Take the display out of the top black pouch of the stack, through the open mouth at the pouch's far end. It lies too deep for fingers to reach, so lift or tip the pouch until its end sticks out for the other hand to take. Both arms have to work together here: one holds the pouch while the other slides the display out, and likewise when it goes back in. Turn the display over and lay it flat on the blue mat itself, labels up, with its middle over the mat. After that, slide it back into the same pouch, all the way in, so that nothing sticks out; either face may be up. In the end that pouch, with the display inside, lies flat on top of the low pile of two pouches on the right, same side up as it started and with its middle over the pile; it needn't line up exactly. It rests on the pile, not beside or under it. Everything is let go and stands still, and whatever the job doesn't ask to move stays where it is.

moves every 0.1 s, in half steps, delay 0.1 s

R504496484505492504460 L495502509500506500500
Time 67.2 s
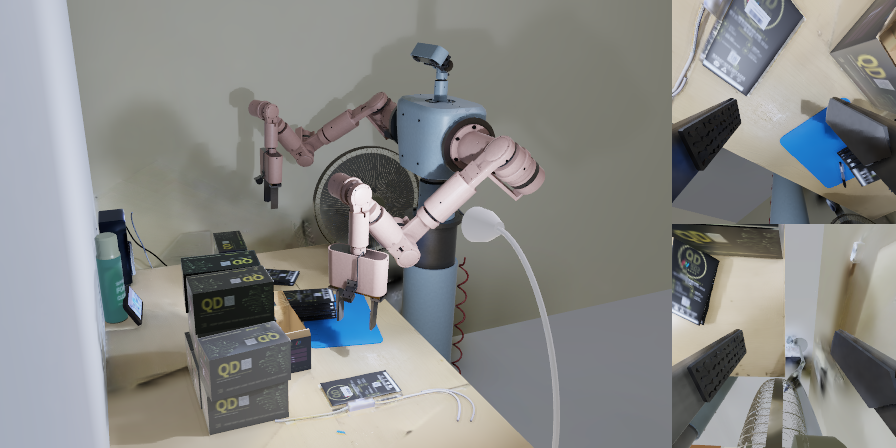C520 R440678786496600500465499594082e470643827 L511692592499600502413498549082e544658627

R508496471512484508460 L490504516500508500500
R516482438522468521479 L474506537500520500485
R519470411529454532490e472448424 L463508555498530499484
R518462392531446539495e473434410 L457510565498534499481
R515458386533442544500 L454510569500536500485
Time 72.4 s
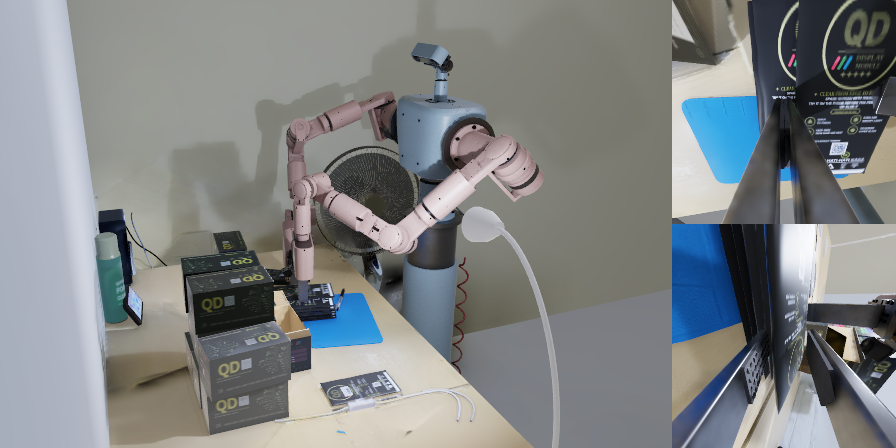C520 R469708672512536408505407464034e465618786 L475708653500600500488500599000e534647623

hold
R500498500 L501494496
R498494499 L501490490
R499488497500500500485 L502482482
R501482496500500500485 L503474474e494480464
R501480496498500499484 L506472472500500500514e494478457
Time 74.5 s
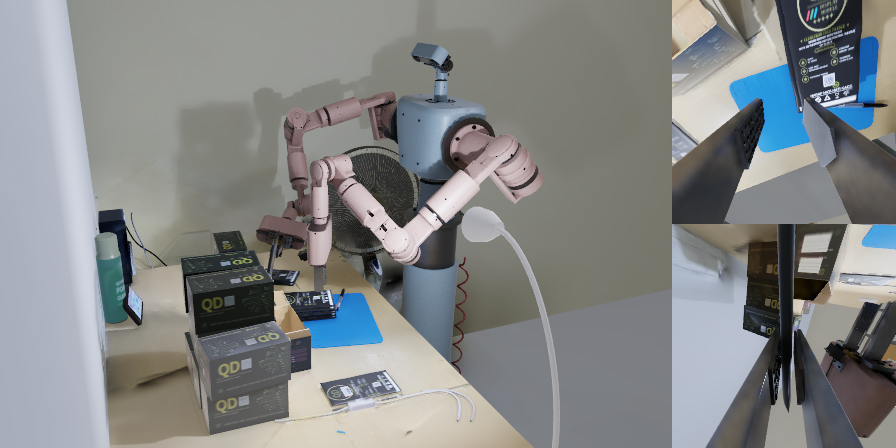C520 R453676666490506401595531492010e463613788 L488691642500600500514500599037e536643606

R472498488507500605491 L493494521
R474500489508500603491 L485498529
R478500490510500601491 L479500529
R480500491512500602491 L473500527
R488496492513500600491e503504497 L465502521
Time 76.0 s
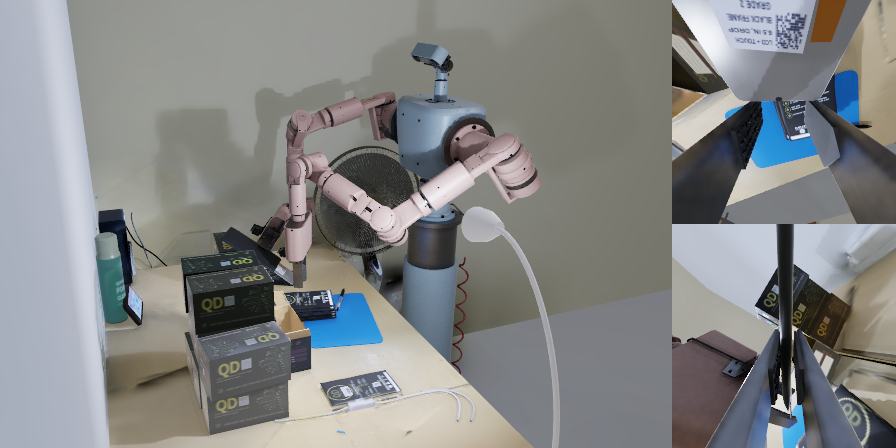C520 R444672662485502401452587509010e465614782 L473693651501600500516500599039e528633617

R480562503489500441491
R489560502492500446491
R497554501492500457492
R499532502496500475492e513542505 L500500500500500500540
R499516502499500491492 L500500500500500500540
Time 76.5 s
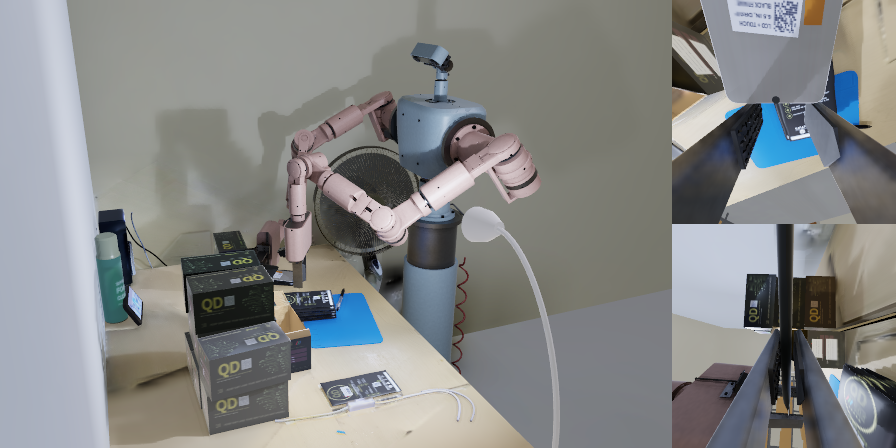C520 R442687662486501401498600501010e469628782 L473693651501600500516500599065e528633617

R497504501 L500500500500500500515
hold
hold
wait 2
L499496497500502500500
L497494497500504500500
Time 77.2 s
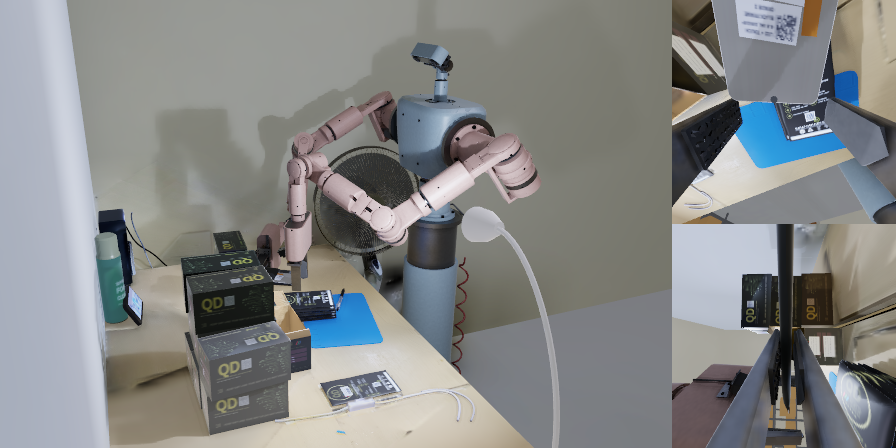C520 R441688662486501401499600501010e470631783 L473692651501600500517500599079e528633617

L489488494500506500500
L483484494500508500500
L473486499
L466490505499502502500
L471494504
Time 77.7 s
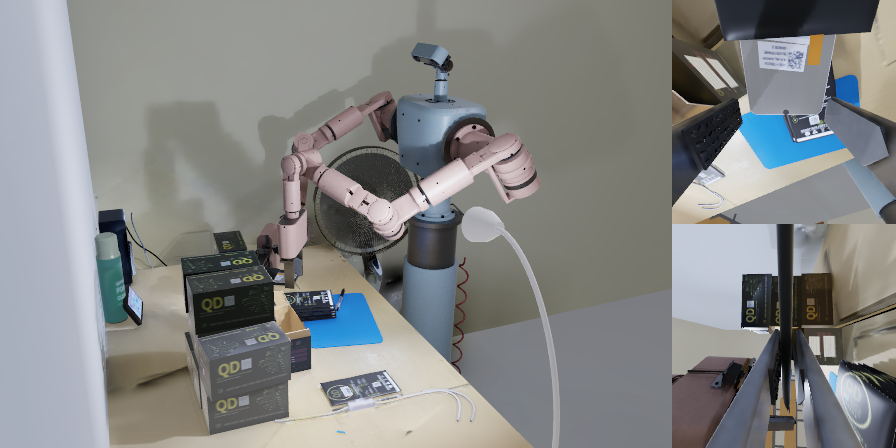C520 R441687662486501401499600501010e470631783 L468690649500600499521501598079e526628618

L476496506
L486498503500500500495
L495500502500500500495
L500500500500500500491
L500500500500500500491
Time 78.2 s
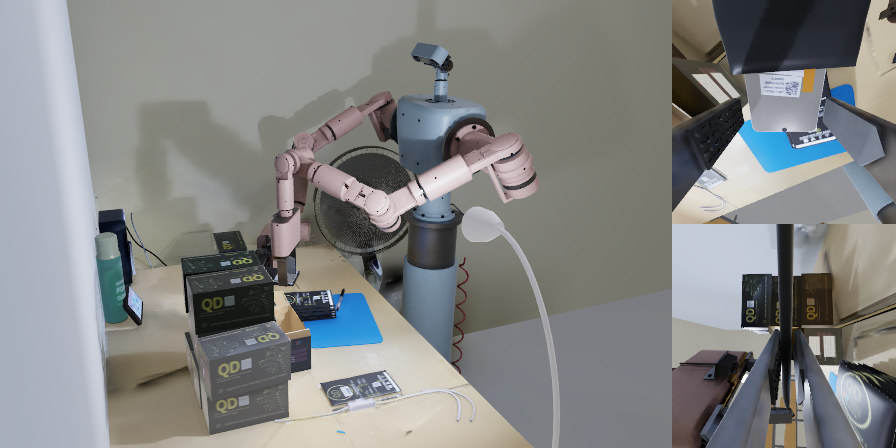C520 R441687662486501401499600501010e470631783 L464689651500600499522501598074e525624621

L500500500501500498491
L500500500501500498491
L500500500500500500491
L500500500500500500491
L500500500500500500495
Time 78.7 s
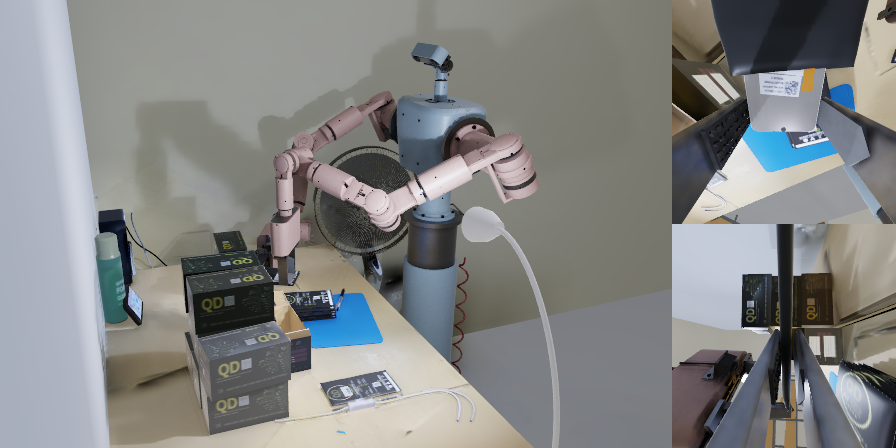C520 R441687662486501401500600501010e470631783 L464689651500600500522500598063e524624621

L500500500500500500495
L500500500500500500495
L509500499500500500505
L516500497
L538500495
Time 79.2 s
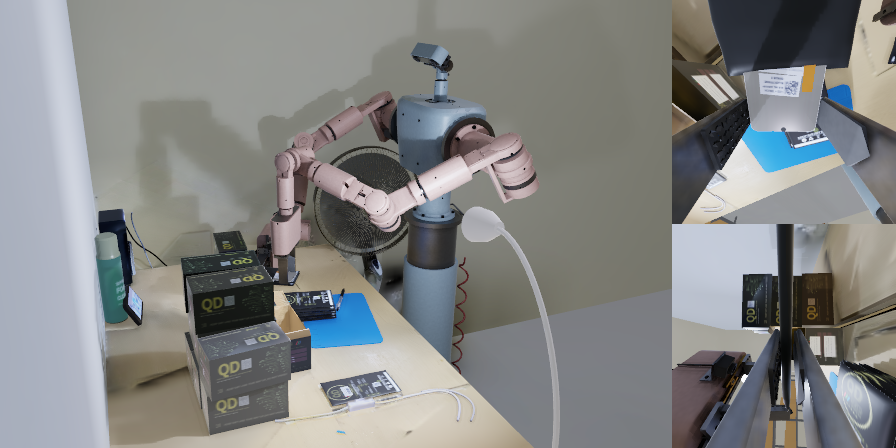C520 R441687662486500401500600500010e470631783 L465688651500600500522500597063e526626619

L559502489
L576504485
L587504482
L581504482500514500500
L569504478500528500500
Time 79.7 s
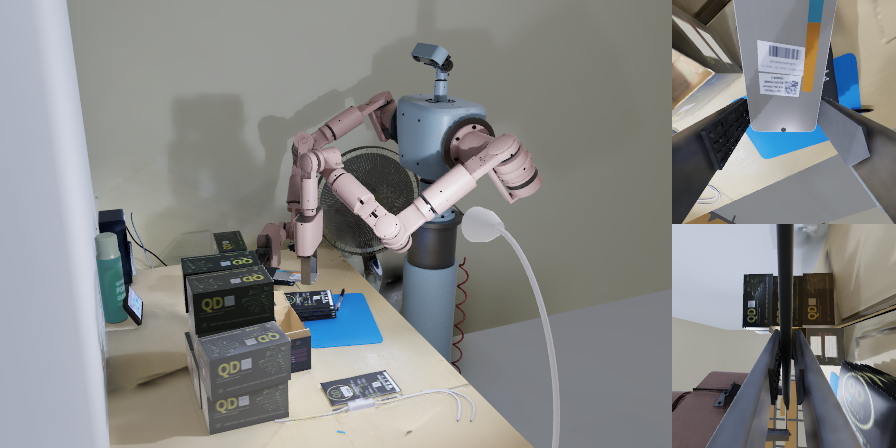C520 R441687662486500401500600500010e470631783 L484688648499600500525500597063e532637610

L544514473500556500500
L521524471500582500500
L514538467498590499500e522518468
L512548466498596499500e528528476
L517550470500596500500
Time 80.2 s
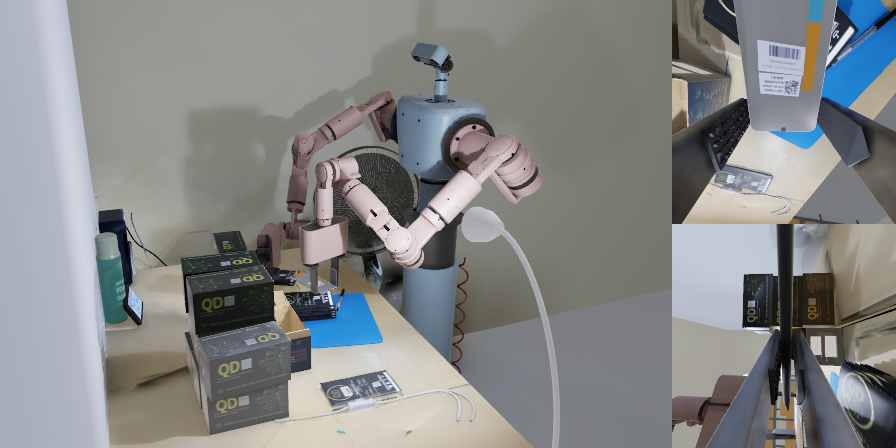C520 R441687662486500401500600500010e470631783 L491694642500600500581500558063e538642600

L520544469500596500500
L525534466498598499500e528518470
L527524467498598499500e530524477
L527528473500586500500
L527532473500576500500
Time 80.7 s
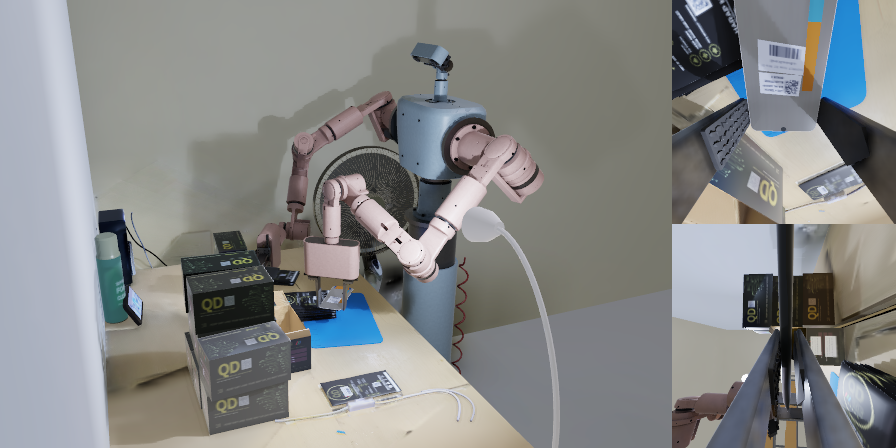C520 R441687662486500401500600500010e470631783 L496704634499600500592501460063e546648592

L522552480498552499500e534540493
L515568486498530499500e539560516
L513564498501514498500
L506552500501504498500
L504536499e520536522
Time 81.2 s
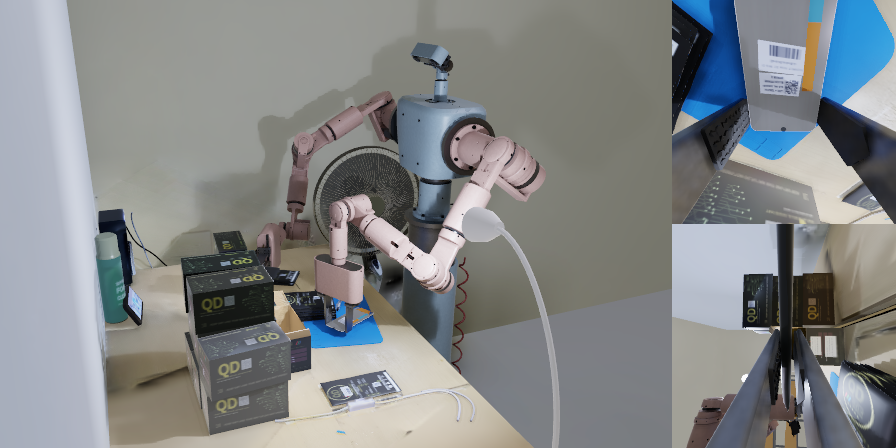C520 R441687662486500401500600500010e470631783 L500717631500600500576500435064e553654590

L503524499e518536526
L503514503502500501517
L501508503502500501517
L500504500500500500506
Le505516521
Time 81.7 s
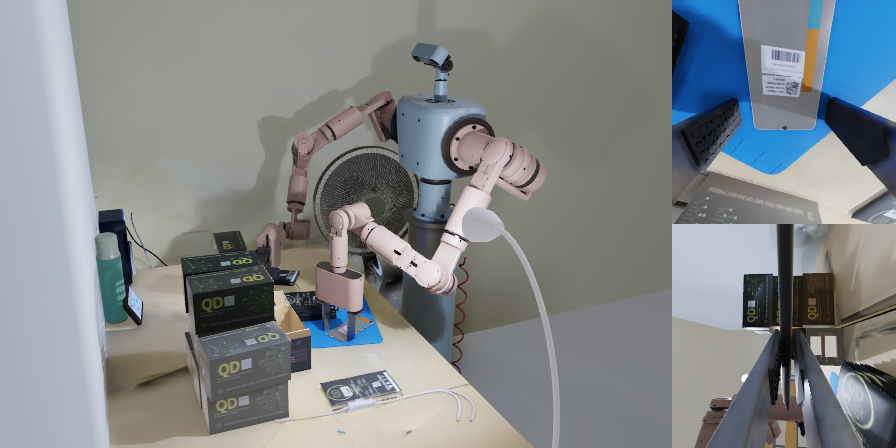C520 R441687662486500401500600500010e470631783 L500722631500600500576500435080e555660594

L502492501e503516522
L501486503
L499484502
L499484502
L500490500
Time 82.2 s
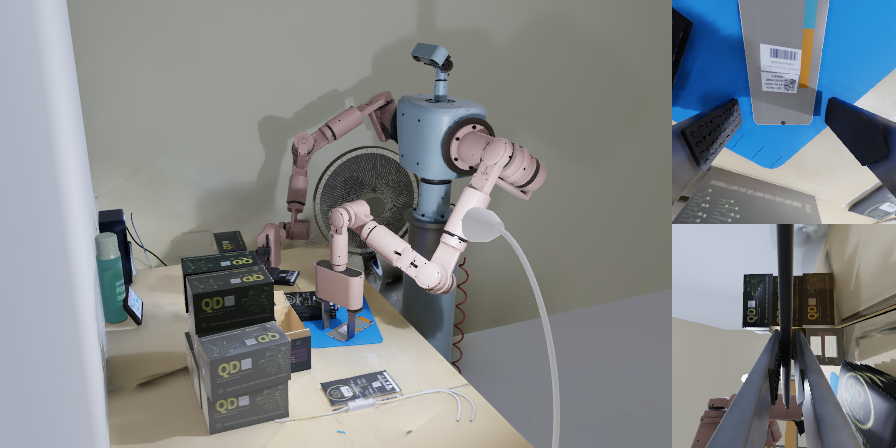C520 R441687662486500401500600500010e470631783 L500719630500600500575500434080e556661596

Le501506509
Le501508509
hold
hold
hold
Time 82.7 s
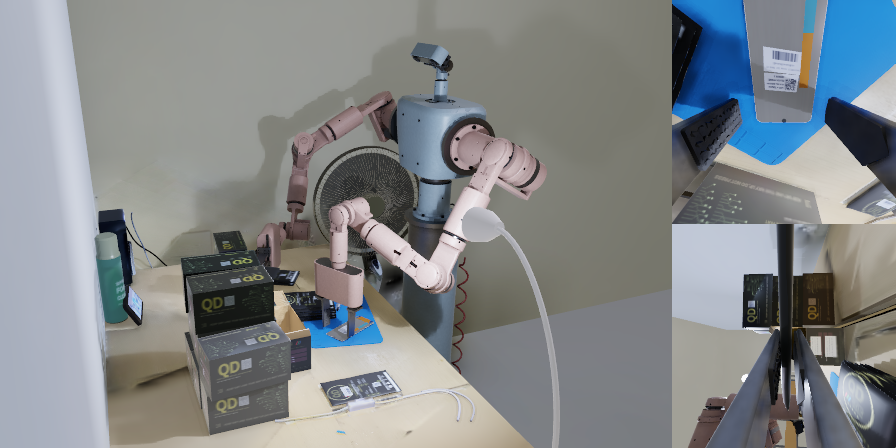C520 R441687662486500401500600500010e470631783 L500718630500600500576500435080e555662597

L500506500
L500510500
L501516498500502500500
L501522498500504500500
L501518498
L503512499
L503508499500500500495e506512513
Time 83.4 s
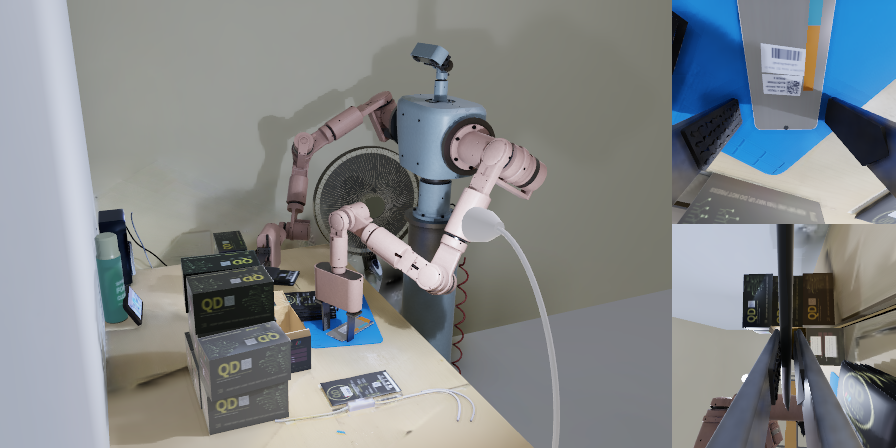C520 R441687662486500401500600500010e470631783 L500722631500600501574501433080e557663597

L500504500500500500495e503512514
L499502502500500500491
L499502497500500500491
L500500500500500500491
L500500500500500500491
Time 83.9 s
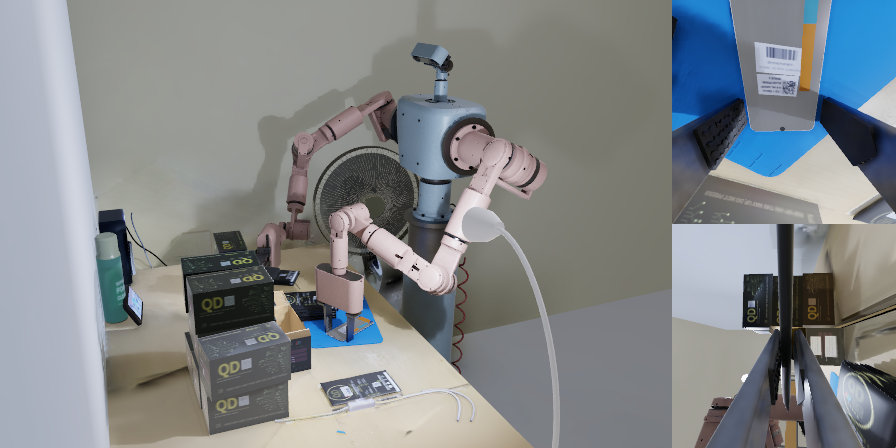C520 R441687662486500401500600500010e470631783 L501723630500600500575500433068e557664598

L500500500500500500491
L500500500500500500491
L498500499500500500495
L500494500500500500495
L500486500500500500495
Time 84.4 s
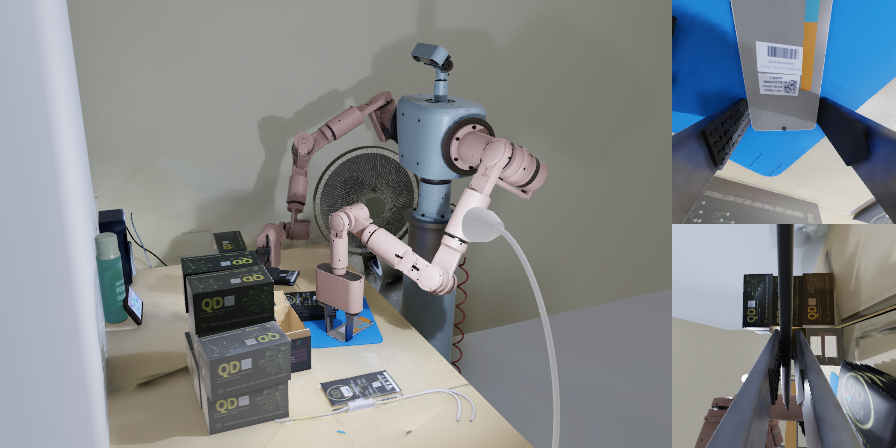C520 R441687662486500401500600500010e470631783 L501722630500600500575500433063e556663598

L497464501500498500505
L497444501500494500500
L491430507501482503500
L488422510499470502500
L482440519500444500500
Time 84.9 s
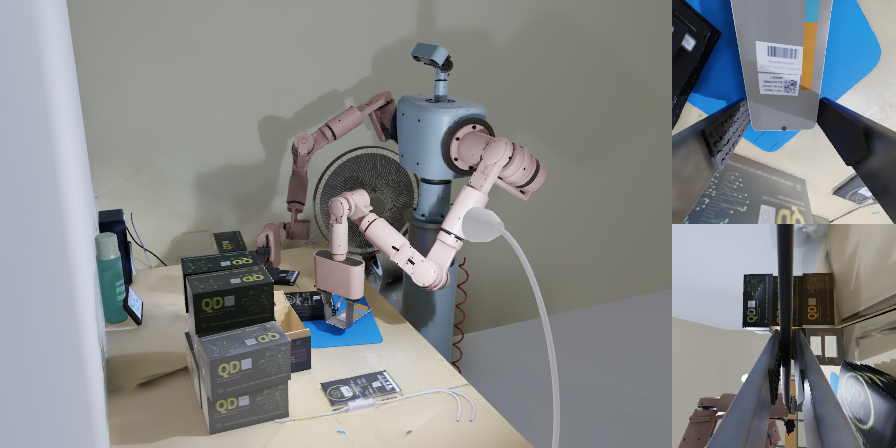C520 R441687662486500401500600500010e470631783 L500708631500600499583499445063e552661602

L478462526502424501500
L480474531502414501500
L483478534500408500500
L487470536500406500500
L490462535502406501500
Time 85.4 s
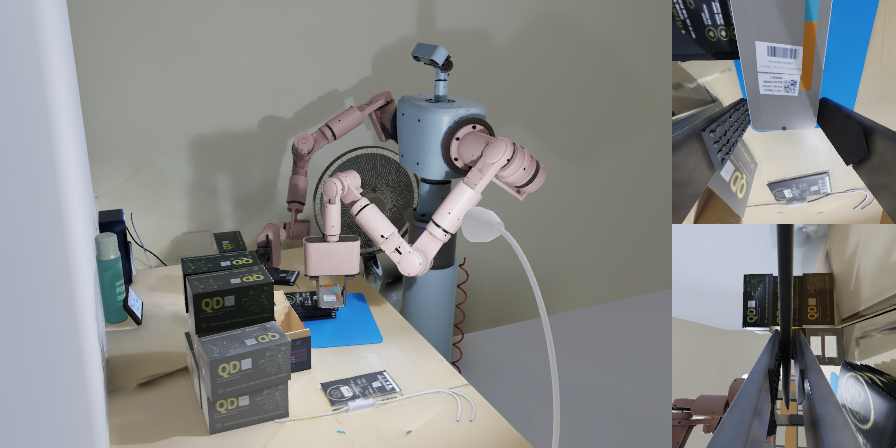C520 R441687662486500401500600500010e470631783 L495700637500600499599500517063e546660616

L492454535502406501500e475482557
L495450537502406501500e474476550
L497456533500410500500
L499464532500412500500
L496478530502434501500
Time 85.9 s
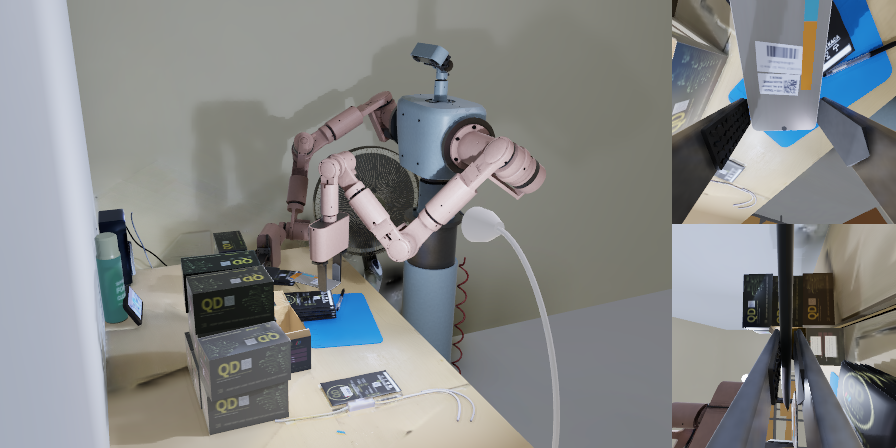C520 R441687662486500401500600500010e470631783 L494689645500600499538501592063e541656632

L492492523502454501500e492490510
L485498514500476500500e489488483
L478500507
L483500500
L489498500
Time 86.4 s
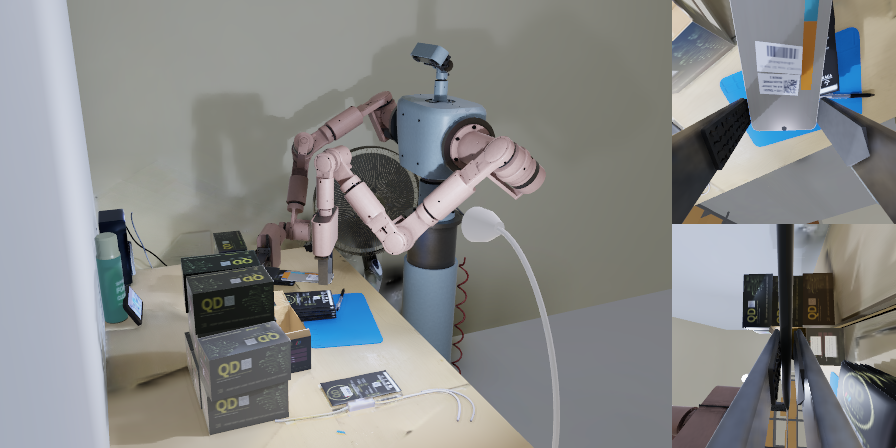C520 R441687662486500401500600500010e470631783 L491688649500600500518500598063e539654635

L496498501e494492475
Le495496473
hold
hold
hold
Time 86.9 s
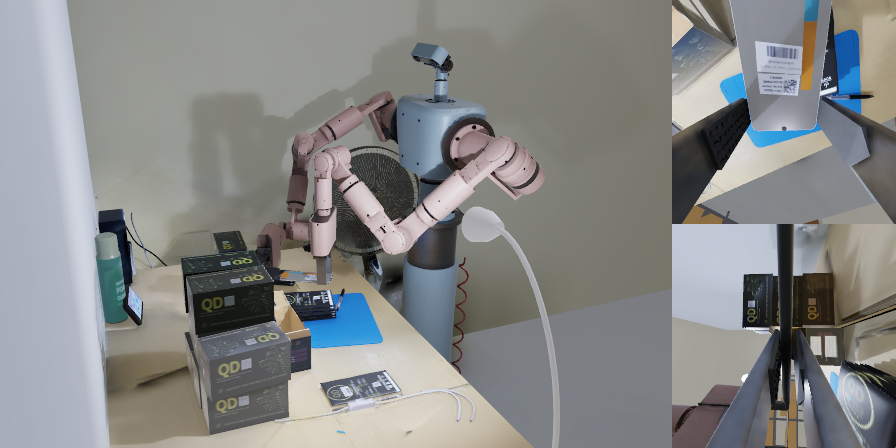C520 R441687662486500401500600500010e470631783 L490688649500600500518500598063e537652631

hold
L498500499
L496500501
L491500501
L487500502e489482464
L482500504e486476455
L479500499
L479498499
